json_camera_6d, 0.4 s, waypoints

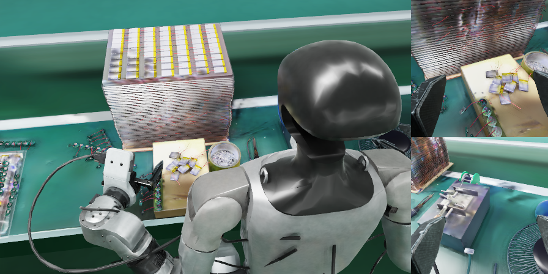R 420 -6 695, -46 -48 75, 88 -34 32, 82. L -137 53 663, 28 -55 79, 96 20 -20, 77. Camera 723, 0 -62 -79
{"right": {"position": [0.420, -0.006, 0.695], "rotation": [-0.099, -0.808, -0.581, 0.883, -0.340, 0.323], "gripper": 0.082}, "left": {"position": [-0.137, 0.053, 0.663], "rotation": [0.045, -0.814, -0.579, 0.960, 0.196, -0.201], "gripper": 0.077}}

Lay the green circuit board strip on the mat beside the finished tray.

{"right": {"position": [0.420, -0.006, 0.695], "rotation": [-0.099, -0.808, -0.581, 0.883, -0.340, 0.323], "gripper": 0.082}, "left": {"position": [-0.132, 0.077, 0.694], "rotation": [0.012, -0.970, -0.244, 1.000, 0.013, 0.001], "gripper": 0.040}}
